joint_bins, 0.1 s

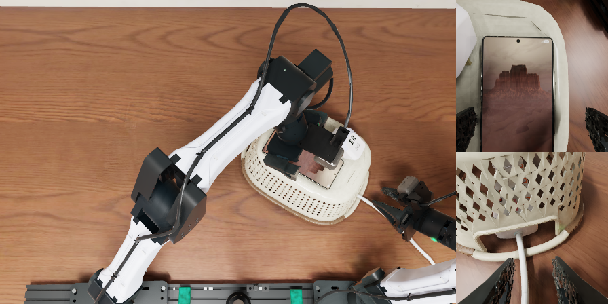R joints -57 103 38 -49 -56 -117, 213 -319 52, 57 62 -53, 73 -68 -1, 34. L joints -46 130 126 -81 27 76, 272 -124 163, -29 -37 -89, -84 53 5, 92. Camera 36 37 893, 32 -1 -95, 0 -100 1

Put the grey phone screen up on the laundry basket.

128 128 128 128 128 128 94 128 125 127 127 128 128 255
